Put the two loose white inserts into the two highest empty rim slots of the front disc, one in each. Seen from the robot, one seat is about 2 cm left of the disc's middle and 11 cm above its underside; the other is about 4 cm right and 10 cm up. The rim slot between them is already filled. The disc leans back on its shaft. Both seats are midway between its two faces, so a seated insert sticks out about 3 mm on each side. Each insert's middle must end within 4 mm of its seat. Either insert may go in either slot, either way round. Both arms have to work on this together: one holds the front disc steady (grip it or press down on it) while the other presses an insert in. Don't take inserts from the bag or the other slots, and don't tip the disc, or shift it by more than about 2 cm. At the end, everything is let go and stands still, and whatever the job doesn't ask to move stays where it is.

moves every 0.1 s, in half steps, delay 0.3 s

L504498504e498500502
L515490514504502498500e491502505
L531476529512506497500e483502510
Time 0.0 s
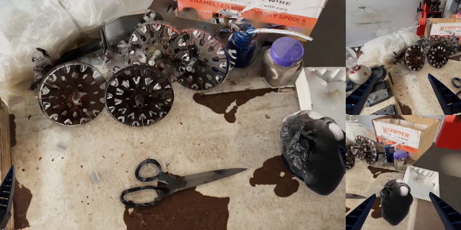C567 R579661305476557579595496532101e587649192 L423664299523526594597497477101e435649175

L546466541517510496500e476504516
L559462547517510494500e470504521
L571458550519512492500e463502524
L583456547519514490500e459502530
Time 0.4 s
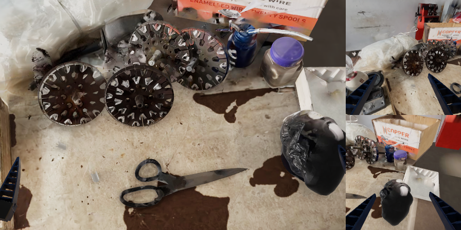C567 R579661305476557579595496532101e587649192 L428660304526519595597497474101e432649177

L590460544517512488500e454500533
L592466538515512488500e452496537
L594476528513512487500e449494541
L588490520507510487500e449490541
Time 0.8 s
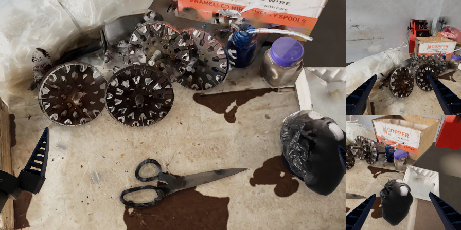C567 R579661305476557579595496532101e587649192 L444650314534503594594494467101e424649183

L583508511501506488500e451488543
L574522502497504494500e451484543
L561540492492502495500e451480541
L546554485490500501500e451476541
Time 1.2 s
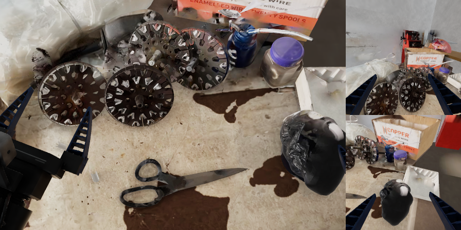C567 R579661305476557579595496532101e587649192 L461647319538493592591488461101e414648191

L533566477487498507500e456474538
L513574473483494508500e460472536
L497580470483494512500e462470534
L484580466482492516500e465470530
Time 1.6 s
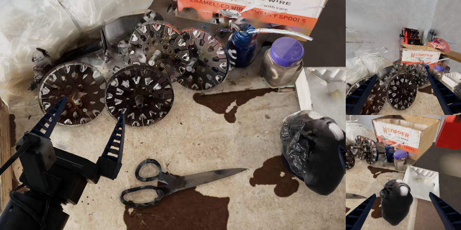C567 R579661305476557579595496532101e587649192 L470657317537499593592485464101e405643199

L472576465484490518500e469470527
L465568466486492517500e473472523
L463560470488492517500e478476518
L463546474490492515500e482480514
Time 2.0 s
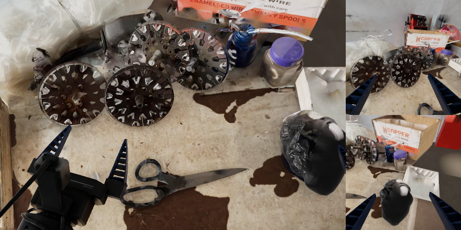C567 R579661305476557579595496532101e587649192 L466674310528515595596491473101e397637206

L472532479493496511500e487484511
L481520488495498508500e491490507
L492510495e498496504
L498504500
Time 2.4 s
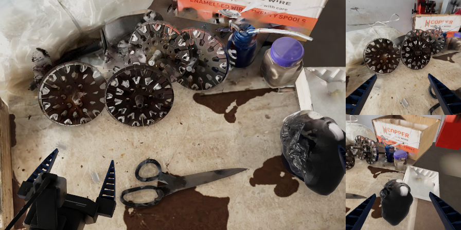C567 R579661305476557579595496532101e587649192 L460682305523523595597498477101e394633208

hold
hold
hold
R488502503502496498494 L498504498498496502490
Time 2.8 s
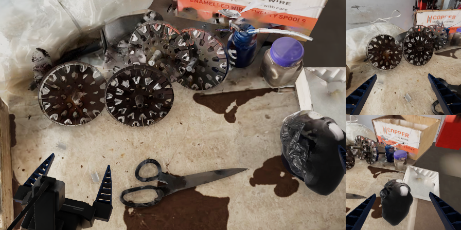C567 R579661305476557579595496532100e586649192 L458684305521525595598500478099e394633209

R477506506504492496494 L500506498494494501490
R471506507506492499500 L506504497494494497494
R471508507506492499500 L506502499494494497500
R471510507506492499500e501496490 L506506497492494497500
R471510507506492499500e505494490 L506504497494492497500
R475510503502492496500 L506502497496494500500
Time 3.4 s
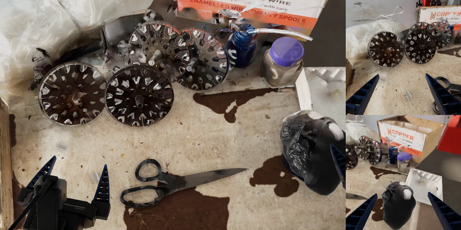C567 R574661307473554580593492537096e585649192 L458685304517529594598499482092e395634209

R475508503504492496493 L506504497494494497489
R471506507506492497493 L504504498494494497489
R469510505504492498500 L506504499494494497494
R471508507504492498500e504498498 L506504499494494499500
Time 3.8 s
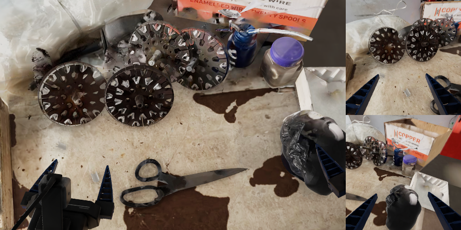C567 R569663308469551580590488542093e585649191 L459686304513533594599498487087e396636209

R471506507506492499500e508496499 L508504497494494499500
R471508505506490497500 L506504497494494497500
R475510503504492496500 L506502499494494497500
R475508505504492498493 L506502499494494499489
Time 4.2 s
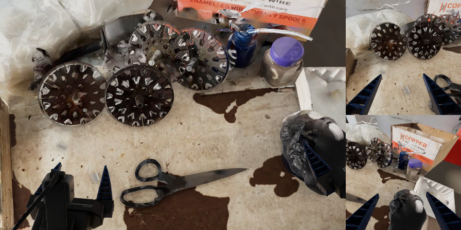C567 R562664310465548581587484547090e584649191 L459688303508537592600497493081e398638210

R471506507504492498493 L506502499494494497489
R469506507506492499500 L506504499494492497494
R469506509506492497500 L504502498494492499500
R471508507504492498500e508500505 L506502499494494497500
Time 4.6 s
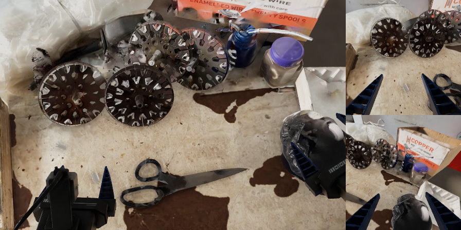C567 R558665311462546580584482551084e584650191 L460689302504541591600497497071e400640211

R471506507506490499500e510498505 L506502501494494497500
R475508505504492496500 L504502500494494497500
R473506507504492498494 L504500500496494498489
R471504507506492499494 L504502498496494500489
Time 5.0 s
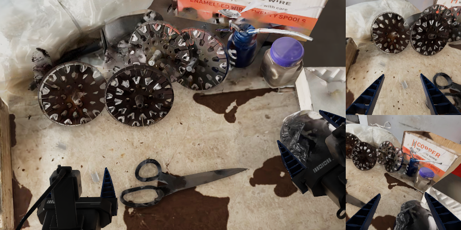C567 R552666312458543580580477555083e584650192 L460690302500546589600496502071e402643211

R471508507506492497500 L506504499494492499494
R469508507506492497500 L506504499494492497500
R469506507506490499500 L506502501494494497500
R471506507506490499500e509500511 L504502500494494499500
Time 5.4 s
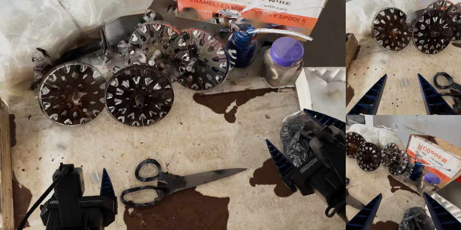C567 R546668314454541579576472558078e584651194 L461692301495550587600496508060e405645212

R475506507504492496500 L504500500496494498500
R473506505504492496493 L504502498494494497490
R471506507506492497493 L504504498494492499490
R471508507506492499500 L506502501494492499494
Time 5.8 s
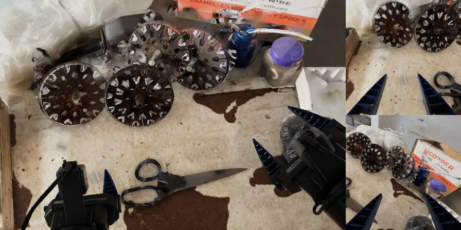C567 R541669315450538578572469562077e585651196 L461693301492554584599496512058e409648213

R471506507506492499500 L504504500494494497500
R471506507506492497500 L502504500494494497500
R469506507506490497500 L502504498494492499500
R473506507504492498500 L504504500494494499500
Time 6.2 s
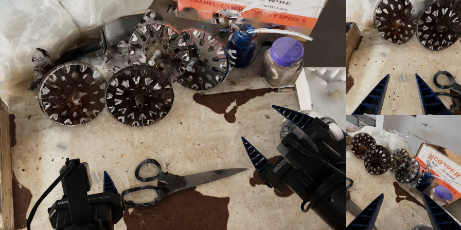C567 R536670316447536577568465564072e585652198 L462694300488557581599496517050e412650214

R475506507504492498493 L504504500494494499489
R473506507506492497493 L502504500494492499489
R471508507506492497500 L504506498494492499494
R469508507506490497500 L504506498494492499500
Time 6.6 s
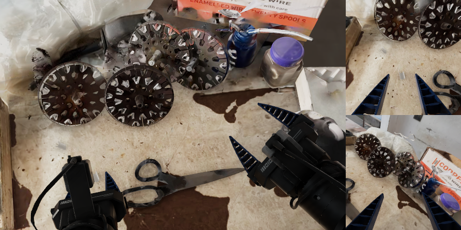C567 R530672318443534575563460566067e585653201 L462695300484562577597497522043e415652216

R471508507506490497500 L504506498494494497500
R471506509506492497500 L504504500494494497500
R475506505504492498500 L500504500496494500500
R475506507504492498494 L504504498494492499489
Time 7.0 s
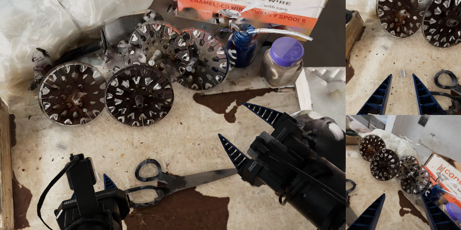C567 R524673319439532573558455568065e586653205 L463697299481565573596497527040e419654217

R477510510506492497493 L502506498492492499489
R473508509508490497500 L504504500494492499494e533514495
R473510507508490497500 L502506498494492499500e535514490
R471510507508490497500 L505508494492490497500
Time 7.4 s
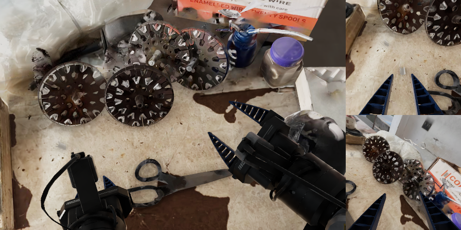C567 R519675321435530570553451569060e587653209 L463698299477568569595499532029e423656218

R475510507506492497500 L500508496492492499500
R477510508507490495494
R475510509511490495494
R475510511513490495500 Le514506485
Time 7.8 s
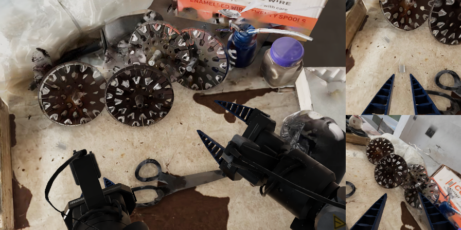C567 R515676322432528568548446570059e588653213 L464699298474572565593500537029e427657217

R473512509511488495500 Le516506482
R483508506506492497500
R483510508506492497494
R479512510511490495494
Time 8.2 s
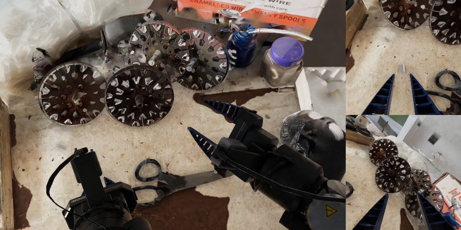C567 R509678324428525564540439568054e588653218 L464699298474572564593500537029e429658217

R475512511513490495500
R473512509511488495500
R483510506506492499500
R487506511506494499494 Le509504489
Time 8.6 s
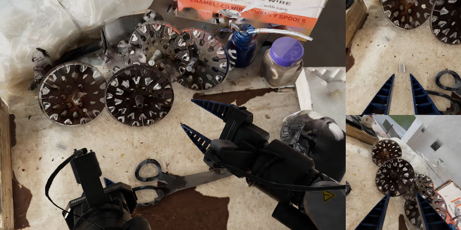C567 R506680326424522561533432566049e587653223 L464699298474572564593500537029e430658215

R485510510508494497494 Le511504489
R483506510508492497500
R485508508506492497500
R487506511506494497500
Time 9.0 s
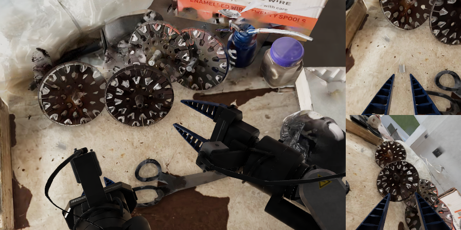C567 R501683327421521557527427563043e582654226 L464699298474572564593500537029e431658214

R487506509506496499500
R491502507506496501500
R491504505504496500493
R493504507504496498493
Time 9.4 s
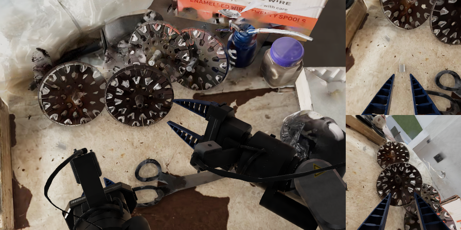C567 R499684329418520555522424561043e579655229 L464699298474572564593500537029e431659214

R491502505
R493502505504498498500
R491504505504496498500
R491504505504496498500
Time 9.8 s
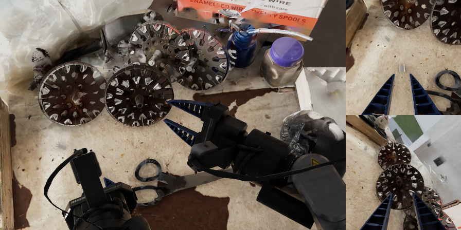C567 R497685330417519553520422559037e577656231 L464699298474572564593500537029e431659214

R493502507
R493502505504496498500
R493502505504496498500e500496516
R493502505504496498500 Le507502493
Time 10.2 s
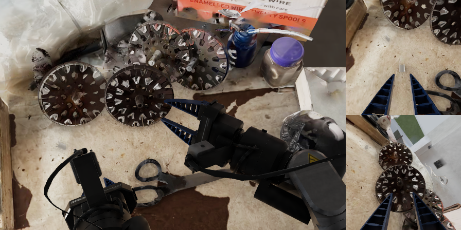C567 R496686330416519552518420557037e575655233 L464699298474572564593500537029e431659214

R492506503504496498500 Le509502493
R490504503502496498500
R494502503
R496500502
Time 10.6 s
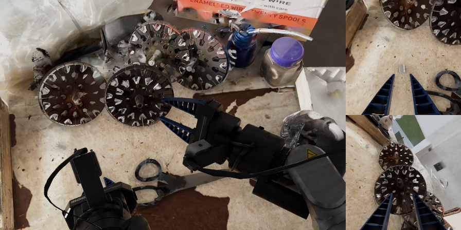C567 R494687331415518550515418555037e575655235 L464699298474572564593500537029e432659213

hold
hold
hold
hold
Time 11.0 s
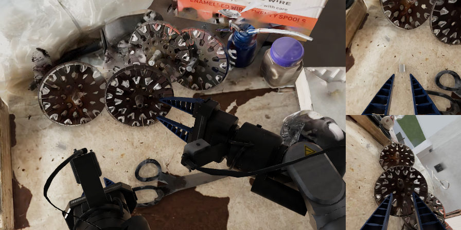C567 R493687332415518549514418555037e573655236 L464699298474572564593500537029e432659213

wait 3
R492502503 L500508504
R483506506 L497514508
R481504508 L495516508
R483504508 L495516508
R485504508502502500500 L493514507
R491502505 L493508505
R493502507500502500495e505496511 L495506506
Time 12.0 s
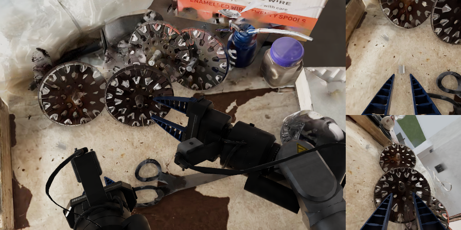C567 R490688333415518549514418555037e571655238 L463702300474572564593500537029e432659213

R493502509500502498495e506494515 L497508506
R491504505500500498495 L497508506
R491502505 L498506504
R493502505 L496506504e490496515
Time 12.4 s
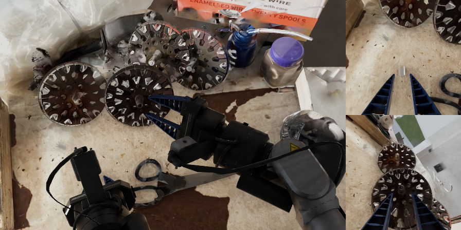C567 R487689334415518550514417555032e570655239 L463704301474572564593500537029e431659214

R493500507 L496506504e488496515
R493500507 L498506504
R495498506 L500506502
R497500506e507494511
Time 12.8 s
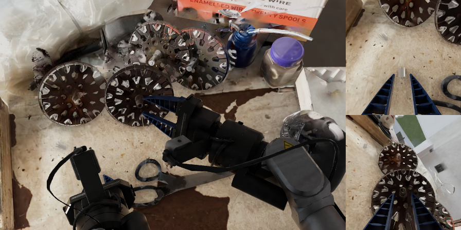C567 R486689334415519549514417555031e569654241 L462705301474572564593500537029e431658215

R497500508e507494513
R493504505
R493502507
R493502507
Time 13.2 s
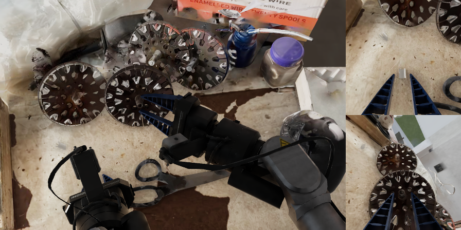C567 R484689335415518550514418555031e568654242 L462706302474572564593500537029e430658215

R493500507
R495498506 Le495498510
R500498504502500500495 L500500500500498500495e495498510
R504500502502500500495 L498498502500498500495
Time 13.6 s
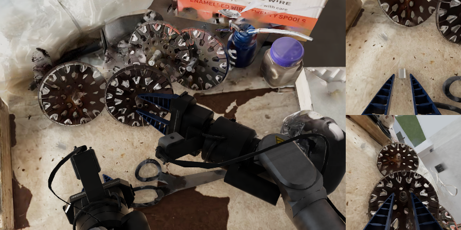C567 R483690336415519550514417555031e567653244 L462706302474572564593500537029e430658216

R504498502500502500490e510496505 L500498500500500500490
R502498502500502500490e510496503 L500500500500500500490
R500500500500500498490 L498500500500500500490
R502500502500500500491 L500498500500500500492
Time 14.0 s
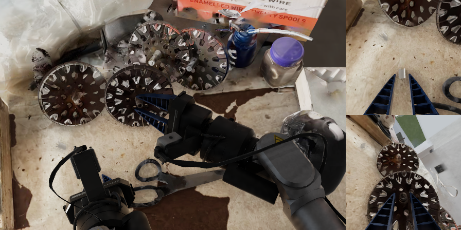C567 R483690337415518550514417554021e567653244 L462706302474572564593500538019e429658217

R502498502500500500492 L500498500500500500494
R502498502500500500494 L500498500500500500495
R502498502500500500495 L500498500500500500495
R502498502500500500495 L500498500500500500495
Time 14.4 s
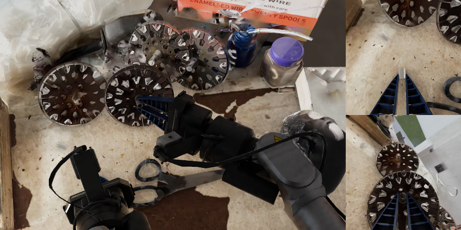C567 R482690336415518550514417555013e568653245 L462706302474572564593500538012e429658217

R502498502500500500505 L500500500500500500505
hold
hold
hold
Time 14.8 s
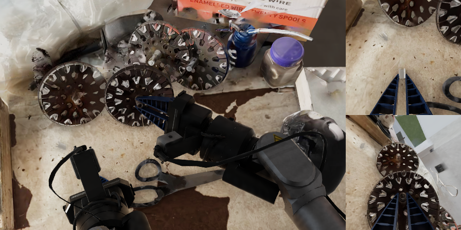C567 R482690336415519549514417555013e568653245 L462706302474572564593500538011e429658217

hold
L497474506500504498500
L495448510502508498500
L495428532499514494500
L501426546493522489500
L501416566495524487500
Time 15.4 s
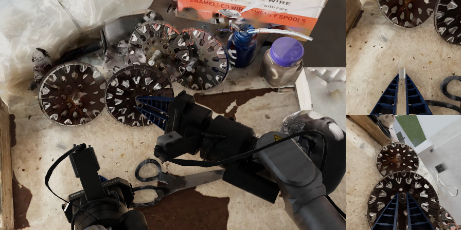C567 R482690336415519549514417555013e568653245 L462701303476572565594499535011e427657219

L503418569493526487500
L514424574492518485500
L524434575490508485500
L537452568485500486500
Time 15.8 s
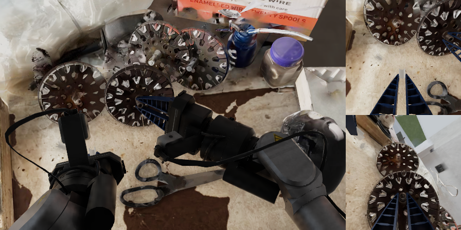C567 R482690336415519549514417555013e568653245 L463686313496578562598492517011e423653230

L542466561485494488500
L541474551485492490500
L537480546487492491500e525456569
L534484542489494491500e512454560
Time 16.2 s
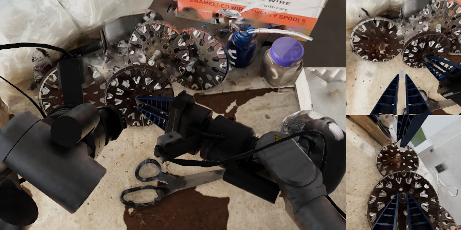C567 R483690336415519549514417555013e568653245 L470677326504584554597485516011e426646247

L522488535490496495500
L519490528492496495500
L520492522492496495500
L511494511e494474521
